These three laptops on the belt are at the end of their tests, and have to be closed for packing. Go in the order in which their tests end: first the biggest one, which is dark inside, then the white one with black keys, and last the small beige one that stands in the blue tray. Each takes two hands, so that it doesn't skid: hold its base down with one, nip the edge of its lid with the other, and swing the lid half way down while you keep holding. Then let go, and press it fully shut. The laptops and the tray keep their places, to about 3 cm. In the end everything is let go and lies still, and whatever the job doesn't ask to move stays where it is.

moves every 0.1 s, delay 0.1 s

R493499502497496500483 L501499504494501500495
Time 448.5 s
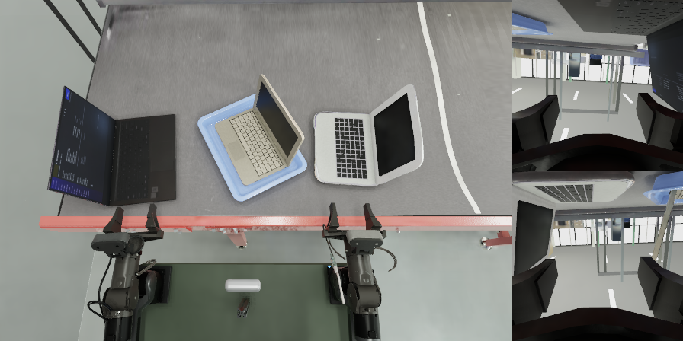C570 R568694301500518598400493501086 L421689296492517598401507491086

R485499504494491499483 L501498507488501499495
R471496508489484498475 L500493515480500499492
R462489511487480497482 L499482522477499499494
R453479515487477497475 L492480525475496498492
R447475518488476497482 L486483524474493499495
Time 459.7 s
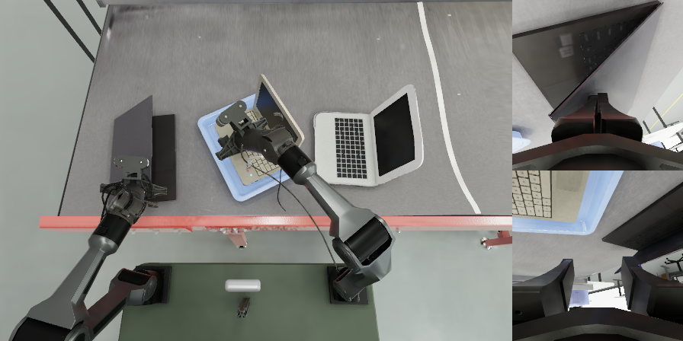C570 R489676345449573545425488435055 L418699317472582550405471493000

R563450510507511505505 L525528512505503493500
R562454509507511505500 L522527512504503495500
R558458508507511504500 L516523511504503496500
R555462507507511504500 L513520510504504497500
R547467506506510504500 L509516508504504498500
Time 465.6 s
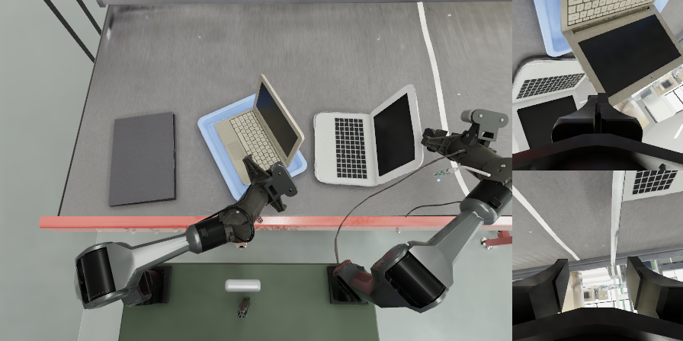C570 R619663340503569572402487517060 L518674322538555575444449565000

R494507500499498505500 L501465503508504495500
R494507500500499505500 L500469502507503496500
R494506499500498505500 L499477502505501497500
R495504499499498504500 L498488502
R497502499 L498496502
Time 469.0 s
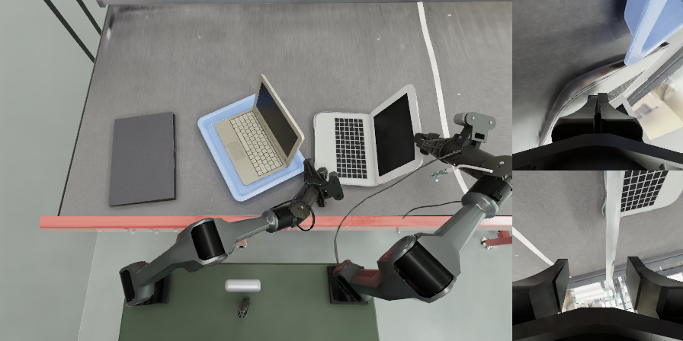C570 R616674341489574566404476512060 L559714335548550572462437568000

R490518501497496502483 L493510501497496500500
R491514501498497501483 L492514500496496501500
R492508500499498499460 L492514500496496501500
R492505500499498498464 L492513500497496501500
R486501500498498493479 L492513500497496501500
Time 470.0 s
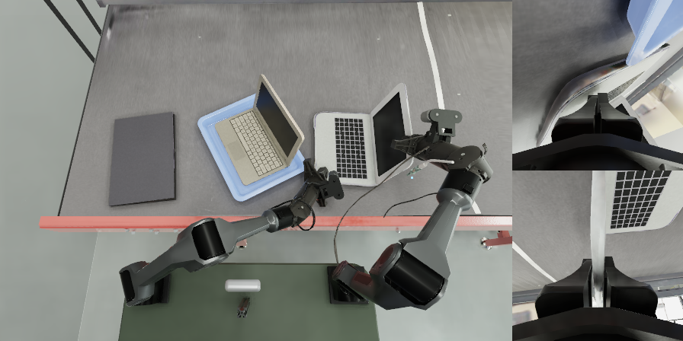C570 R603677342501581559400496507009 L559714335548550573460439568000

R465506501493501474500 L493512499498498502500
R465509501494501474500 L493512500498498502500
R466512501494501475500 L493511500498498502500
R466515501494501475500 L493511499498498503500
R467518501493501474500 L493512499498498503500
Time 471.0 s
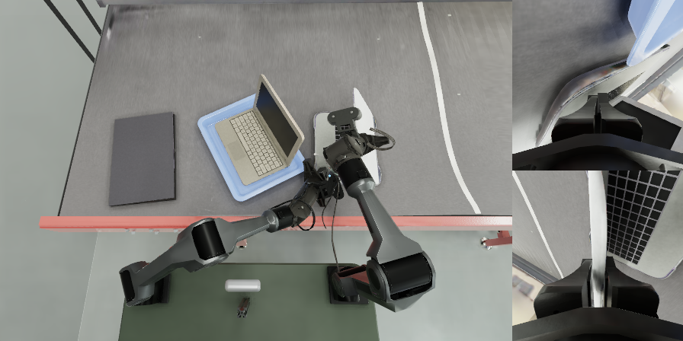C570 R576685342552573544417555506011 L559714335548550573460439568000

R496507499499500488500 L494510500499498503500
R500504499499500491500 L494510500499498502500
R502502499500499492500 L493510500499498502500
R502502499500499493500 L494510500499498502500
R502502499500500493500 L494510500499499503500
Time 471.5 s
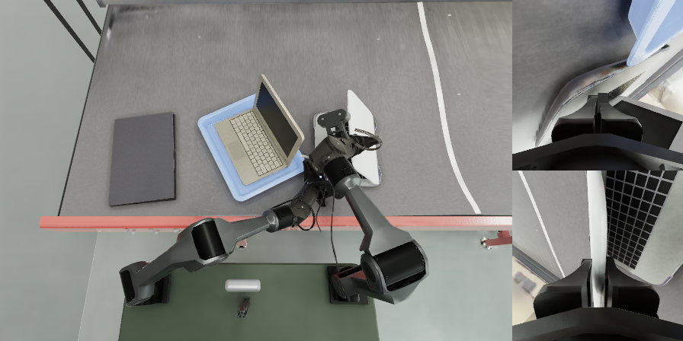C570 R574686342555572543419559506011 L559714335548550573459440568000

R503501499500499493500 L493510500499499503500
R503501499500499494500 L494510500499499503500
R504500499500499495500 L494510499499499503500
R505499500499500496500 L494510499499499503500
R505499500499500497500 L494510500499499503500
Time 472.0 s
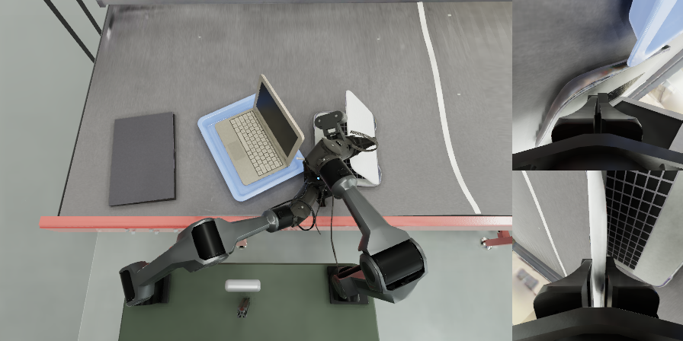C570 R574687342557569544421561506011 L559714335548550572459440568000

R504499500 L494510500499499503500
R504499500 L494510500499499503500
R504499500 L494510499499499503500
R503498500499500498534 L494510500499499503500
R502497500499500498534 L494510500499499503500
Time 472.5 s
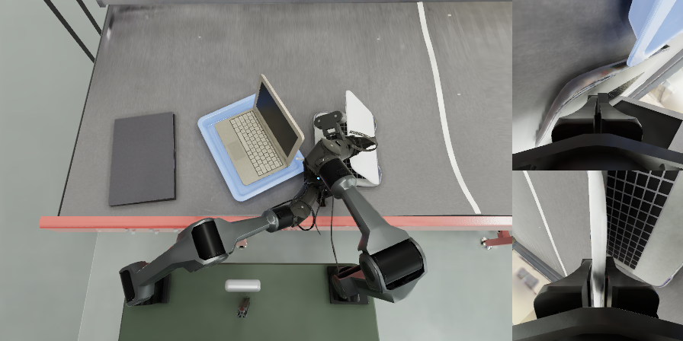C570 R574688342558569543422562505023 L559714335548550572459440568000

R500492503501499501521 L496495501502499501500
R498486505503499505500 L499480503504499499500
R495481508504498511500 L495468498504499499500
R492475512506498516500 L491457492503499499500
R491468511508499521500 L486449480499504500500
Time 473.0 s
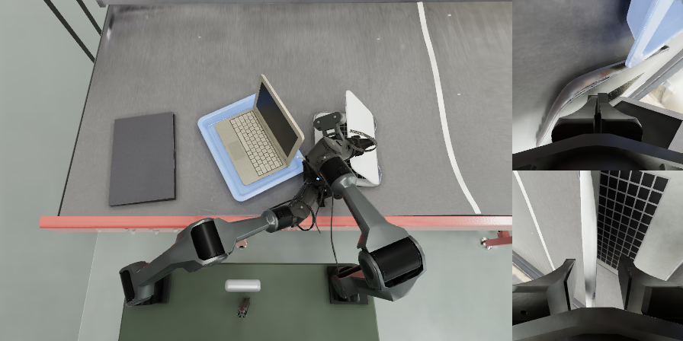C570 R572689342552576540417556502044 L557714334546552572460439569000

R491463510509500524500 L486440470495509498500
R502461508509503525479 L483434467492512496500
R512460508509505525479 L482432468491513493500
R521469508509508523468 L478439478491511491500
R526478508508510521476 L475446488492509490500
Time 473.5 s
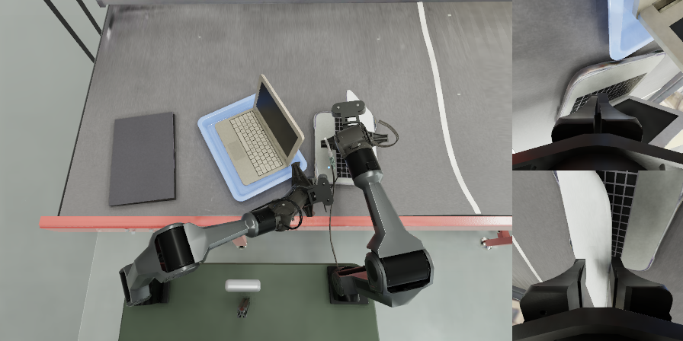C570 R572682343527588538404526508014 L545701322549564559469450581000

R529493509508515518487 L473453500494506490500
R527510511507521518487 L474456506495504489500
R510522511506527518487 L475458511497502487500
R494533511503533520490 L475459516498501485500
R483544512501538521490 L474461520499499484500
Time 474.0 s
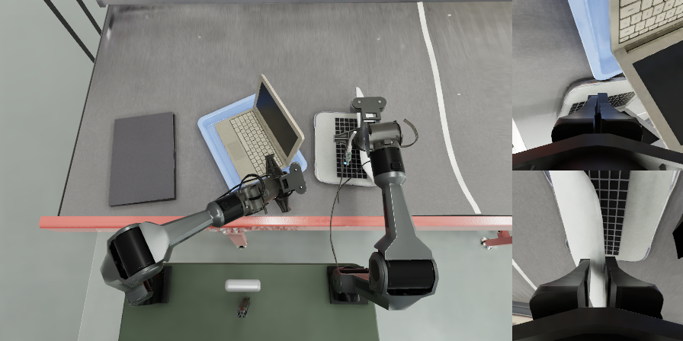C570 R576680343519590540402515515016 L526697324549573548467464587000

R475553511499540522486 L473461524501498484500
R472561510497541522484 L471462527503496484500
R473567510495541521482 L470464529504495484500
R481568508495538518480 L468466531505493484500
R492564505495534514481 L466468532505492485500
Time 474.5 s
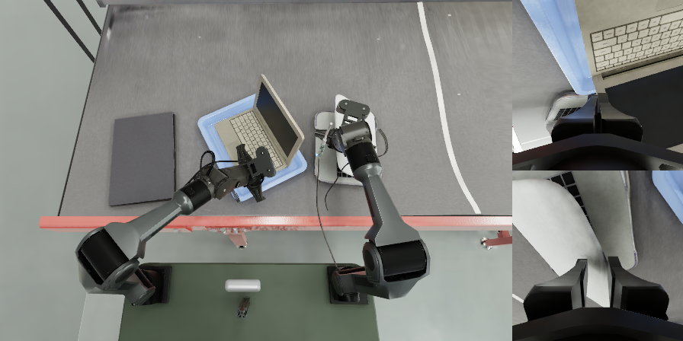C570 R558697346511595530412495548002 L508695329554573543461477589000

R510548500495522504500 L466471531505491486500
R506529504500512502500 L467474529505491487500
R500500500500500500500 L500500500500500500500
R500500500500500500500 L500500500500500500500
R500497501 L503496501
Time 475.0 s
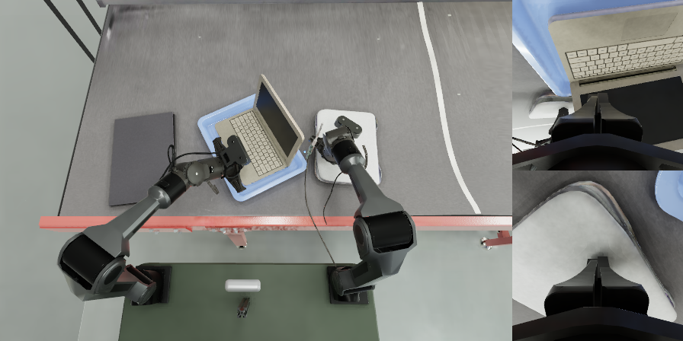C570 R562713342517597515422504562000 L498696331555573541457482589000

R498495505503501501500 L502488510503498496500
R497493506504501502500 L505482513505496494500
R497492506504501502500 L506481513505496494500
R497492506504500502500 L506482513505497495500
R497492506504500502500 L506482513505497495500
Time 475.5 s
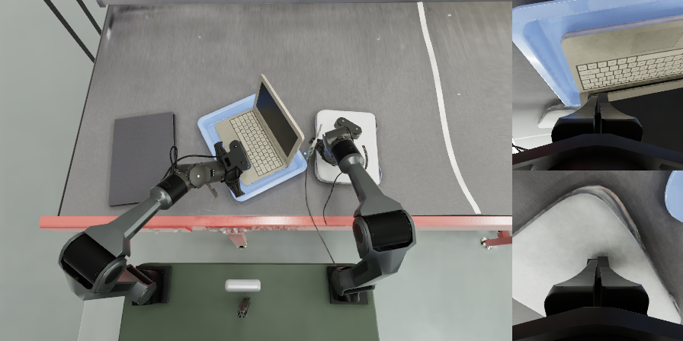C570 R563714341518597513422506562000 L497698331555574540457484589000

R497492506504500502500 L505483513506497495500
R497492506504500502500 L503486510505497496500
R497493505503500502500 L502491507503498498500
R498493504503500501500 L501494503
R498495503 L500497501
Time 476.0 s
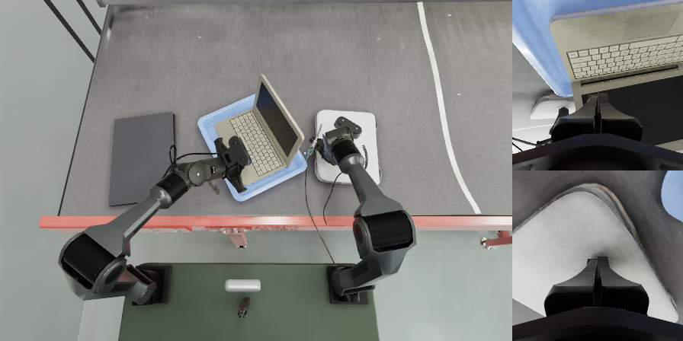C570 R562714342517597515422504563000 L498694334557569544454482587000

R499496502
R500498502
hold
hold
hold
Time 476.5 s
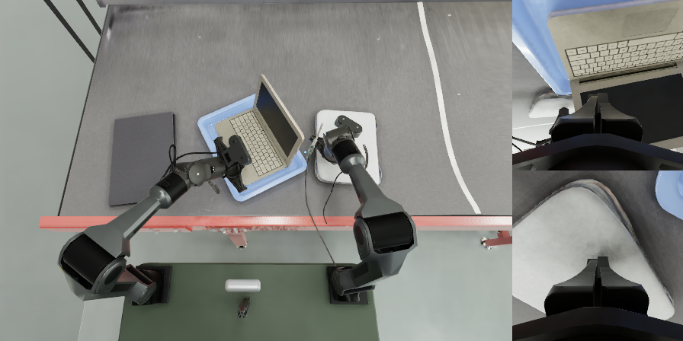C570 R562713343517597517422503563000 L498693334557569545454482587000

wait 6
R500506500
R500512500
R500516499
R501519497
R502518497
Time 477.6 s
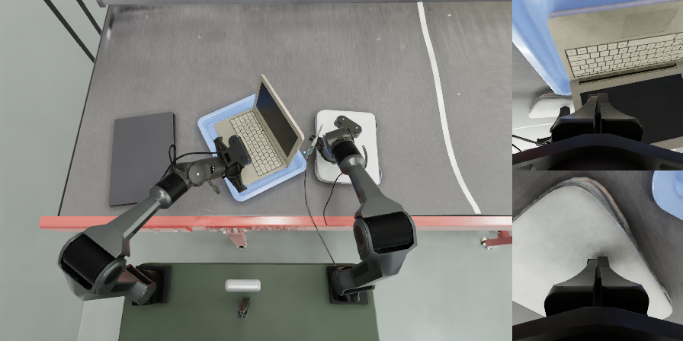C570 R561714343516597519422500563000 L498693334556569545454482587000

R502516497
R503513496
R503511496
R502511495497500499500
R502511495497500499500
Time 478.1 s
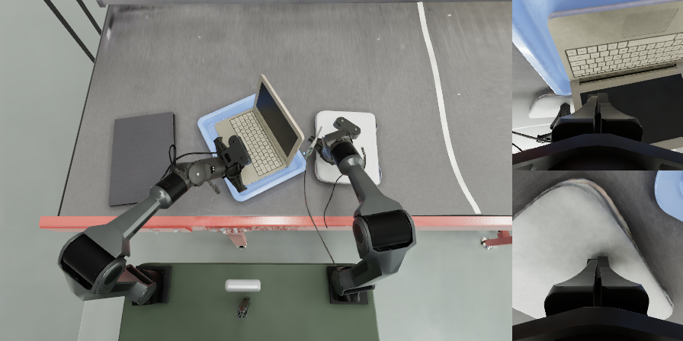C570 R561716344516597519422500563000 L498693334556569545454482587000

R502511495497500499500
R502511495497500499500
R502510495497500499500
R502510495497500499500
R502510495497500500500
R502510495497500500500
R502510495497500499500
R502510495497500500500
R502510495497500500500
R501490498499500500500 L500499501
R500470501501500501500 L499499501
R508463502502497502514 L498498502501500499500
R516458505504493504512 L497498503
R521448502508484506520 L493496505501498498500
R520439497510476507512 L490495507500497497500
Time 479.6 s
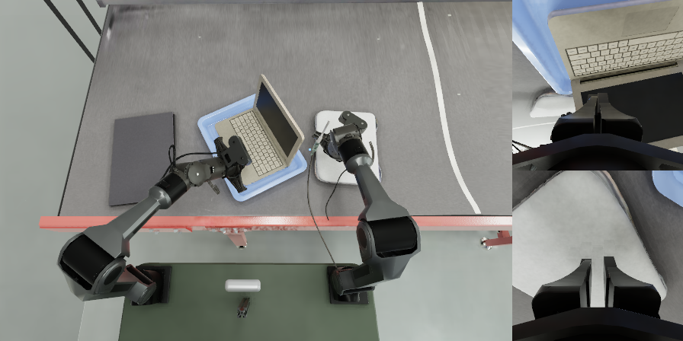C570 R566706345511597522418496557019 L498693334557569545454481587000

R504432490513470506518 L488495508500496496500
R488432486515468505513 L488495508500497496500
R472437483516467505518 L489496507500497496500
R464441482516467505513 L490495507500498496500
R457449484516467505518 L490496506500498496500
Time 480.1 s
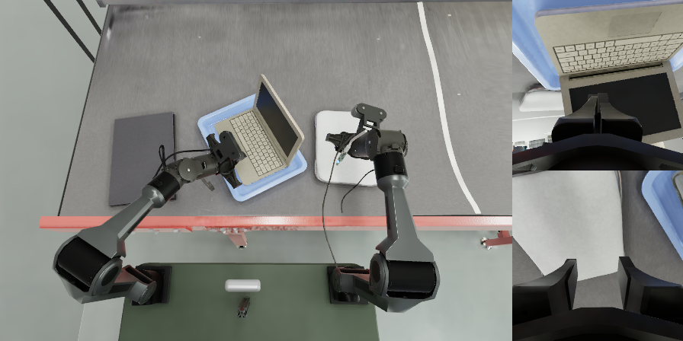C570 R564682338492592539403484516048 L493691338558565549449483584000

R453455486516467505513 L490496506500498496500
R449467495516469505506 L491497504499498496500
R447476501515471505500 L493497504499499496500
R451488509513476504500 L495498502499500497500
R457496514512480504500 L496498500499500497500
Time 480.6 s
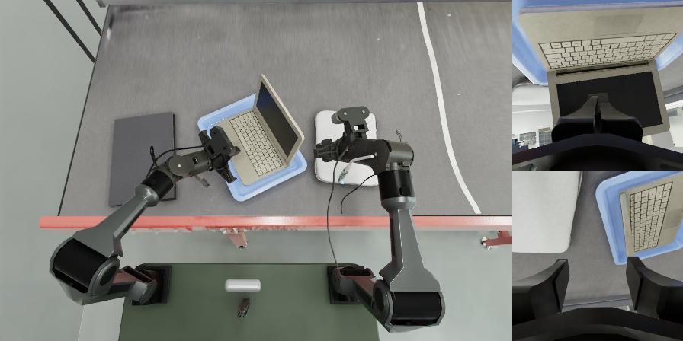C570 R549672334472585545405484473060 L489689341558562553444484581000

R467499515509487505500 L498499498498501497500
R474501515507491505500 L499500498498501498500
R480500513504495505500 L501500497498502498500
R484498511504497505500 L502501496498502498500
R487496509503499506500 L502501496498502498500
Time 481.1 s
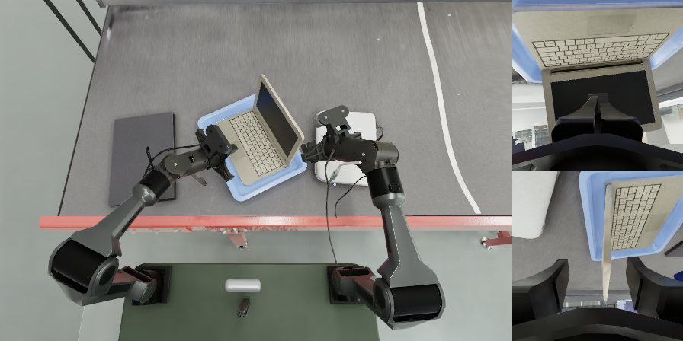C570 R542675337467582547410487459060 L487688342558561554443484580000

R489494508503499506500 L503501496498502499500
R489494508502500506500 L503501496498502499500
R490494507502500506500 L503501496498502499500
R490494507502500506500 L502501497
R492494506502500505500 L501500498
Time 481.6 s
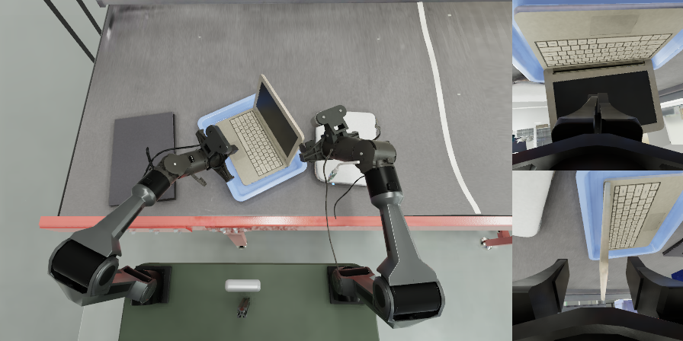C570 R540675338465581547410485458060 L488689341560561552444485581000

R495495505501500503500
R497496503
R499497501
R499498500
hold
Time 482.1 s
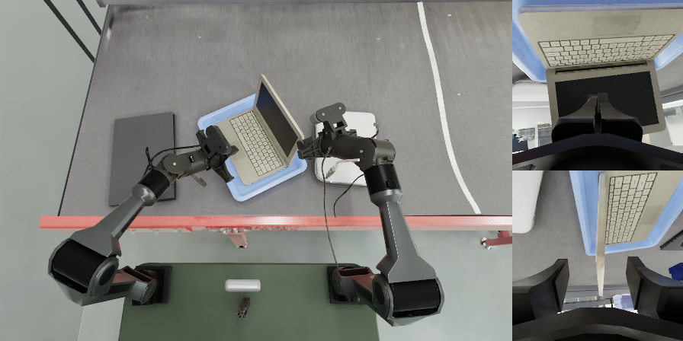C570 R539674339463579548411484458060 L488689341560561552444486582000

hold
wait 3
L498508510498498499500
L495517519496497499500
L493529528494495499500
L492536531492494499500
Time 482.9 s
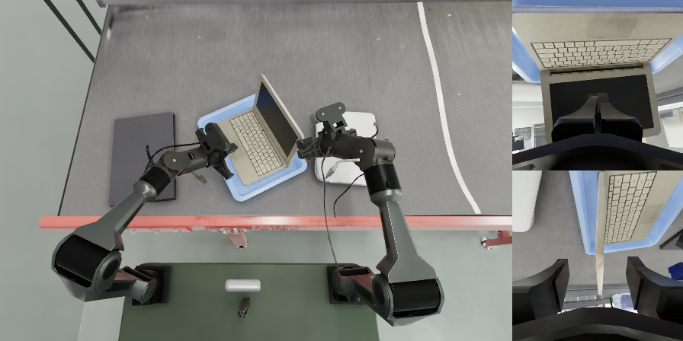C570 R539673339463579548411484458060 L486693346559562552441489580000

L494536526493495499500
L496534521495497499500
R499503501 L501529513
R497506503 L505526509
R494512507 L508521506
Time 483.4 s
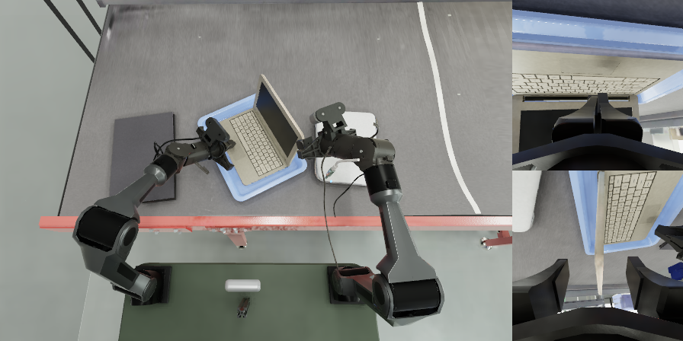C570 R538674339462579548411483458060 L484707355556565551436495577000

R493516510 L510518504
R492520512 L509514500
R492522513500501500500 L508511497499503500500
R492520512 L506509495499503500500
R493518510 L504510493498503501500
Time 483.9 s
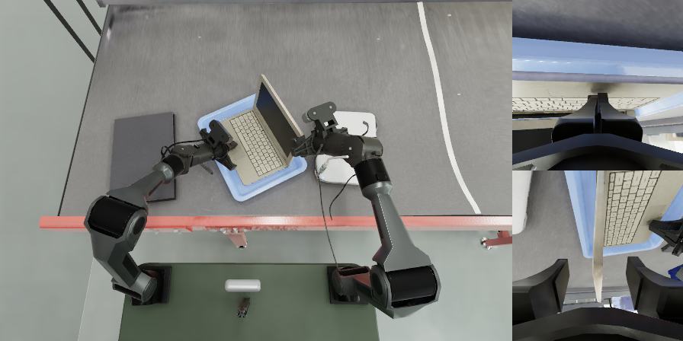C570 R535680343463579548411484457060 L484714356555566551435495576000

R495513507501501501482 L504510492498503501500
R496509505501501501482 L503513491497503502500
R497505502502500499460 L503513491497503501500
R496502500503500497466 L503512491497503501500
R493501497505500493481 L503512491497503501500
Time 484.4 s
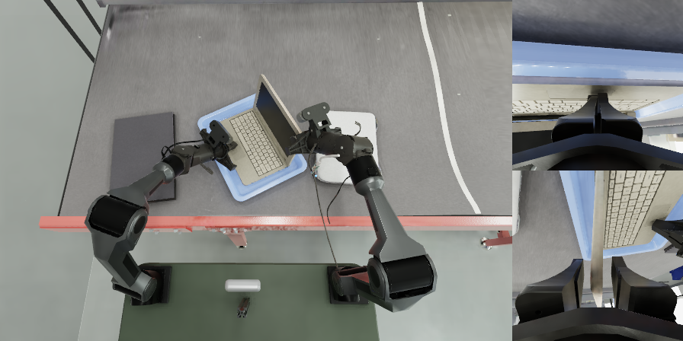C570 R532684346462579549411484457012 L484714357555566552435494576000

R490500494506500489500 L503512491497502501500
R484500491510500484500 L503512491497502501500
R479501489512500481500 L503512491497503501500
R478503488514500479500 L503512491497502501500
R479505489514500478500 L503511491497502501500
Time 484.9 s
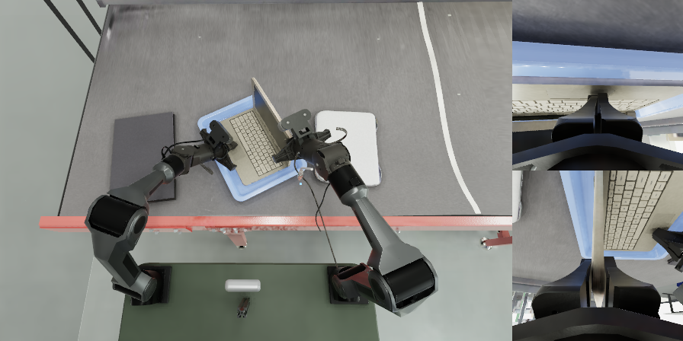C570 R525683342478579558411508456012 L484714357555566552435494576000

R480507490514501477500 L503511492497502501500
R481508490514501477500 L503511492497502501500
R483509490515501477500 L503511492497502501500
R484510491515502476500 L503511492497502501500
R485511492516502476500 L503511492497502501500
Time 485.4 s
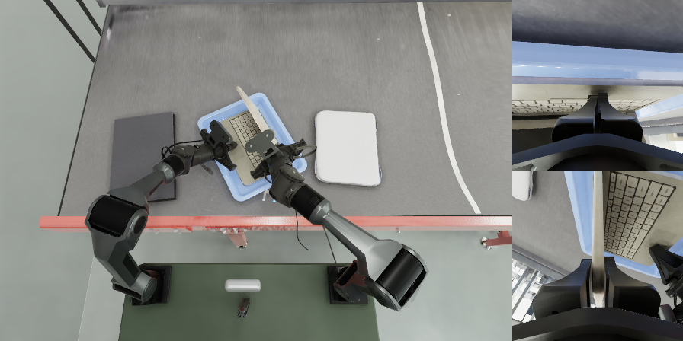C570 R515686336500571571418540460012 L484714357555566552435494576000

R487511493516502475500 L503511492497502501500
R490511494516502477500 L503511492497502501500
R492509496515502479500 L503511492497502501500
R497506498513502483500 L503511492497502501500
R500503500511502486500 L503511492497502501500
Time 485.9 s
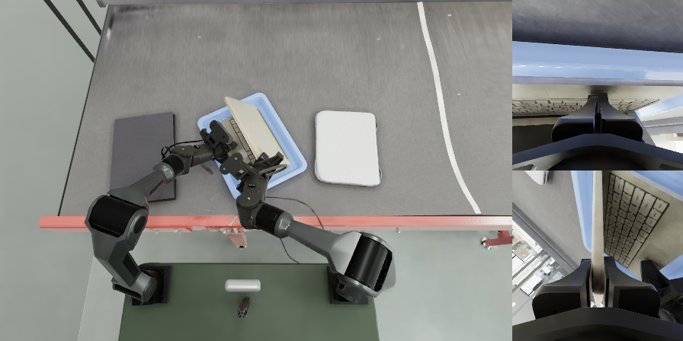C570 R508691332516558580432565467012 L484714357555566552435494576000

R504499502509502490500 L503511492497502501500
R505497504508501493500 L503511492497502501500
R507495504507501495500 L503511492497502501500
R507495504507501496500 L503511492497502501500
R508495505506501496500 L503511492497502501500
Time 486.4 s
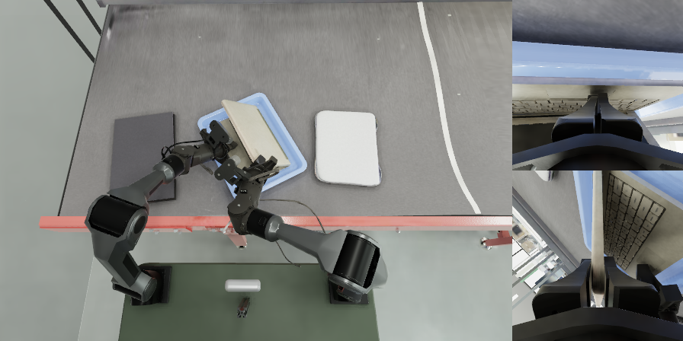C570 R507693332518555582435569468012 L484714357555566552435494576000

R507495505506501496500 L503511492497502501500
R507495505506501496500 L503511492497502501500
R507495504505501496500 L503511492497502501500
R507494504504501497500 L502511492497502501500
R507494504503502497500 L503511492497502501500
